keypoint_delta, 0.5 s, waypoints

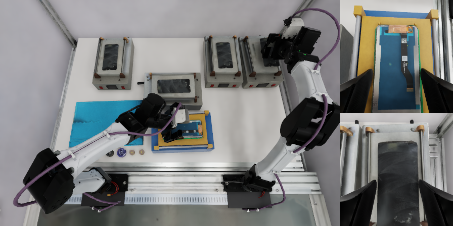R 458 677 549, -1 54 84, 100 -1 2, 68. L 43 710 191, 86 50 1, 5 -6 -100, 75. Camera 844, 0 94 34, 100 0 0

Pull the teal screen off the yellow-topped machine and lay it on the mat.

R501484510500481510488479514 L502494502502495515506489485
